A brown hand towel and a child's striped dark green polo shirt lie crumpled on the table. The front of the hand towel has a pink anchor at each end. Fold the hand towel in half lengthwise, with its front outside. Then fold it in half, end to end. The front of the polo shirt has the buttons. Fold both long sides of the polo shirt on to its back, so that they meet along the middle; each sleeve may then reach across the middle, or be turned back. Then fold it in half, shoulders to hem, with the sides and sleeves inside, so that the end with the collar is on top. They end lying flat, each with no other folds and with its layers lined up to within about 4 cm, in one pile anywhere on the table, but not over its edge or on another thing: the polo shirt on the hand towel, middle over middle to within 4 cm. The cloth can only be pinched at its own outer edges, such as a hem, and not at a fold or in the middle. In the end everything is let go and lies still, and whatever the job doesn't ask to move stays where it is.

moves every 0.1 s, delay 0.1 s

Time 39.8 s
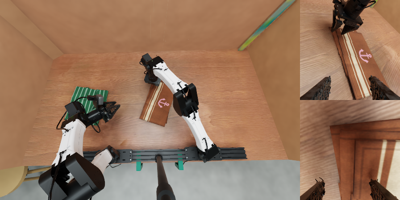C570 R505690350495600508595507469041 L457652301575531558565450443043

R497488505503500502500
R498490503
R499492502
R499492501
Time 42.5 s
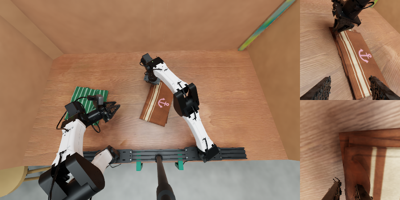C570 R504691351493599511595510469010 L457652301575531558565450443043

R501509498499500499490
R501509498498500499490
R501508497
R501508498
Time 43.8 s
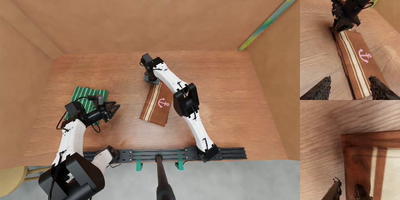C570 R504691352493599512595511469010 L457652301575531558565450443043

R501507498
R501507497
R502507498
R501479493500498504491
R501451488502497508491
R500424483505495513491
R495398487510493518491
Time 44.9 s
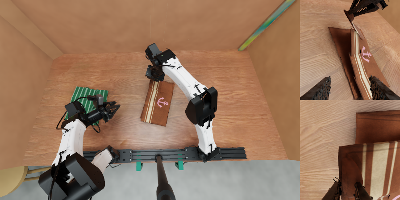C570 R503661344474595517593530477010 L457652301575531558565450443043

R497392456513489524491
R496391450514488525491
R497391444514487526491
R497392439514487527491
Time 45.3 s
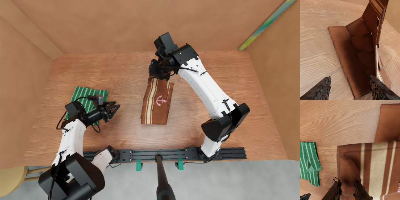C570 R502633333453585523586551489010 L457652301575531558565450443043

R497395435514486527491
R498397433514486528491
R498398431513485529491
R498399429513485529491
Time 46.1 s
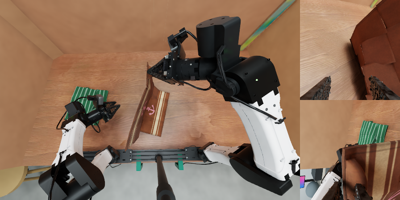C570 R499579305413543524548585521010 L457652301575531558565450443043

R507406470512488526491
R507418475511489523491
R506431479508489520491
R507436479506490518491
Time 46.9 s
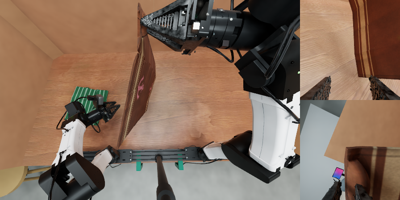C570 R498537302401498512503590543010 L457652300576532556563447444043

R511480477502497504491 L537515506480533496500
R510482479504499503491 L533524508484536498500
R510484480504499503491 L528535506486538499500
R510484481504500503491 L526540504487539499500
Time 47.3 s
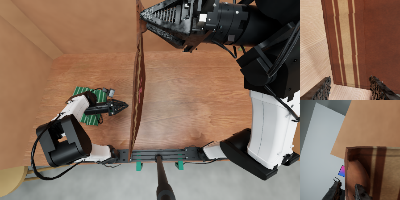C570 R498534301400496509500591541010 L470657301593533516536420452043

R510485482504500502491 L515528502497528501500
R509487483504500502491 L506515499506516502500
R507489487504500502491 L499502498508508502500
R504493492 L498499499505505501500
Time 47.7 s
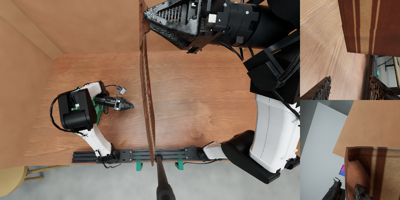C570 R500532298401494508498590543009 L475666302594531487522414454043

L498499499503503501500
R498504505 L499500499503503501500
R497505507
R497505507
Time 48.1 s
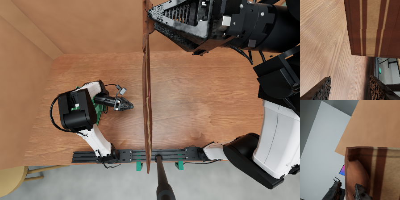C570 R501529295401492508497589546009 L475666302594532486521416450043

R497504506
R498504506
R498504505
R498503505
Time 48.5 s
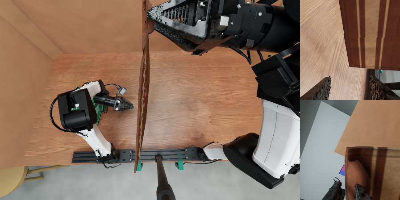C570 R501530295401493508497589545009 L475666302593533485521417449043

R499501502
hold
hold
hold
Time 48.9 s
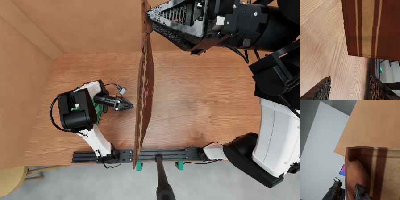C570 R500531296401493508497589545009 L475666302593533485521417449043

hold
hold
hold
hold
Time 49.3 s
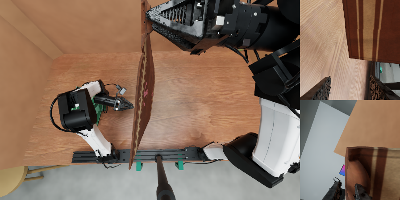C570 R500531296401493508497589545009 L475666302593533485521417449043

hold
hold
hold
hold
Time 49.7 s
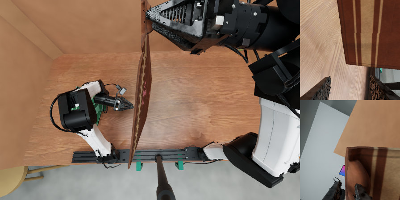C570 R500531296401493508497589545009 L475666302593533485521417449043

hold
hold
hold
hold
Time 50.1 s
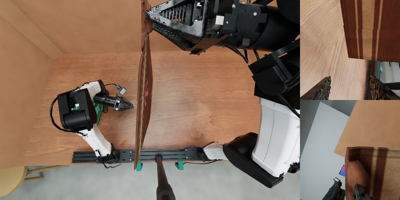C570 R500531296401493508497589545009 L475666302593532485521417449043

hold
hold
hold
hold
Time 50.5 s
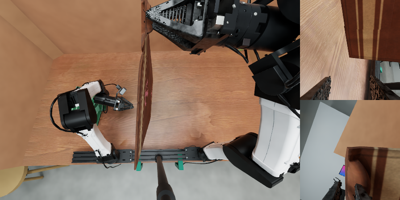C570 R500530296401493508497589545009 L475666302593532485521417449043

hold
hold
hold
hold
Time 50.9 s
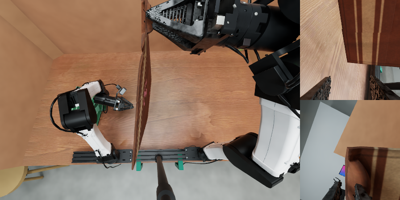C570 R500530296401493508497589545009 L475666302593532485521417449043

hold
hold
hold
hold
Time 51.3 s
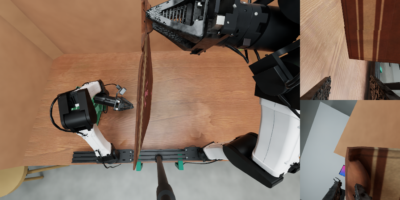C570 R500530296401493508497589545009 L475666302593532485521417449043

hold
hold
hold
hold
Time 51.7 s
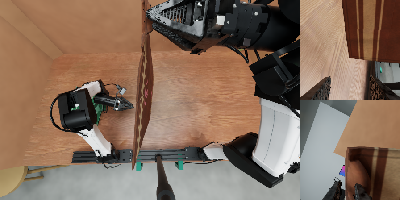C570 R500530296401493508497589545009 L475666302593532485521416449043

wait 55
R524501509499501498492
R547501518499502496492
R555514519498502493492
R548529511496499491492
R543556507495498491492
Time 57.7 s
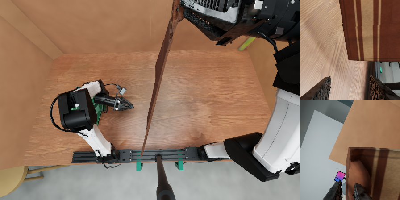C570 R515532304402498518505591542008 L475666302593532485521416449043

R544575508498498491492
R544575508502502492492
R542560511513504492492
R541552514519507488492
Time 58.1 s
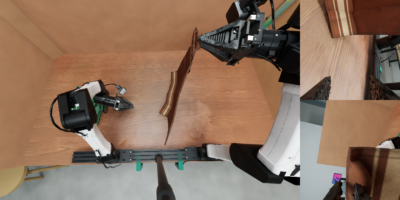C570 R532558311404511524517596522008 L475666302593532485521416449043

R541551516521508484492
R542556525520508479492
R545563531515509476492
R546567531509508474492
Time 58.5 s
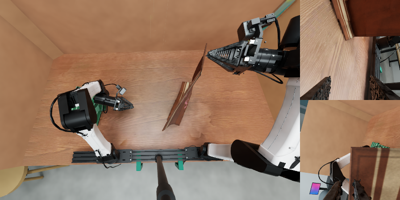C570 R546574315410523537535589529008 L475666302593532485521416449043

R546568529505507473492
R546570526500504475492
R546572524496503476492
R545575521492501479492
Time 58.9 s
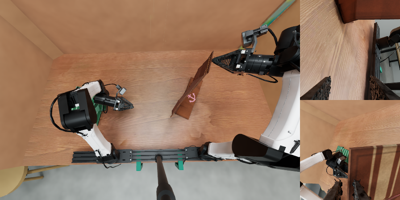C570 R560594325423545546560575528008 L475666302593532485521416449043

R544576518490499481492
R543576515488497484492
R542577512486497487492
R540578509485496490493
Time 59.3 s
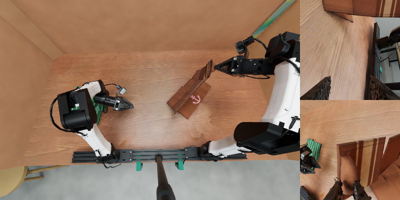C570 R575616332435564540575564520008 L475666302593532485521416449043

R538578507484496493493
R537577506485495496493
R537577505485495498493
R537574506488496500493
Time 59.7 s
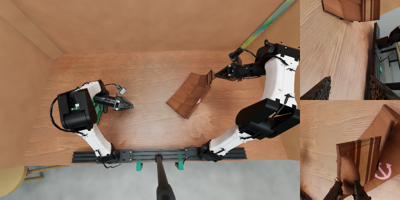C570 R587641335439575525579560512008 L475666302593532485521416449043

R538570509491497500493
R539560510496500502493
R541553512499501503493
R542538511502504504493
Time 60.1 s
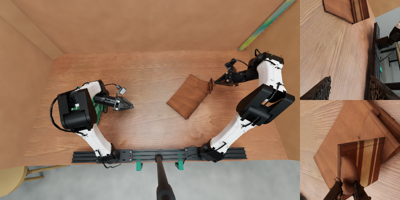C570 R600665337438577515578562505006 L475666302593532485521416449043

R542528512504506505495
R541518512507509506500
R539514512509511509500
R523508508507508509500
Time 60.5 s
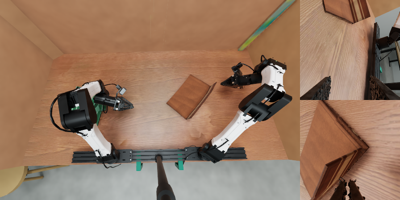C570 R616675341438575522577563501000 L475666302593532485521416449043

R508504506505504507500
R497499505504501505500
R494498505503501505500
R494499505503501504500
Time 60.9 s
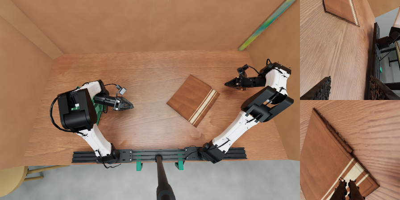C570 R621676341437573528576566499000 L475666302593532485521416449043

R494499504502501504500
R495500503501500504500
R496501501
R498502501
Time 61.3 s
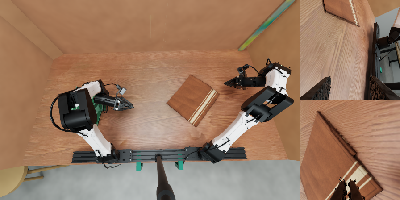C570 R621676342435570530574568500000 L475666302593532485521416449043

R498502500
hold
hold
hold
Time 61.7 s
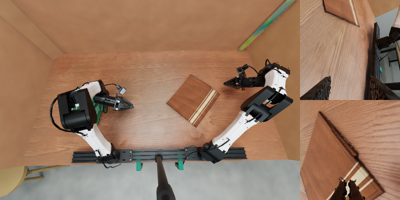C570 R620676342434569530573569500000 L475666302593532485521416449043

R503500500500500499514
R506500499499500498514
R510501498498500495524
R513502497497500492515
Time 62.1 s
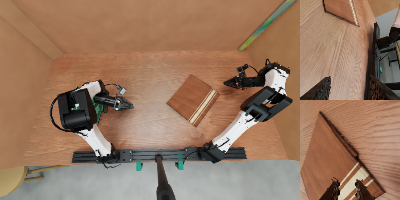C570 R620676343435569530573568501017 L475666302593532485521416449043

R516492495495500485514
R519481494494501479507
R522469494493502473510
R523455496495503469507
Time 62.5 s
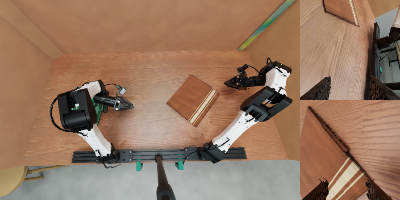C570 R623677341441577524579561498036 L475666302593532485521416449043

R519457499498503475500
R516467499500503483500
R512482497500504490500
R509488496499503493500
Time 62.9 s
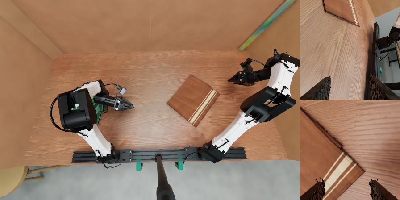C570 R626668341457588522590545498041 L475666302593532485521416449043

R507488497500503495500
R506487497500503495500
R504487498501502496500
R502489499501501497500
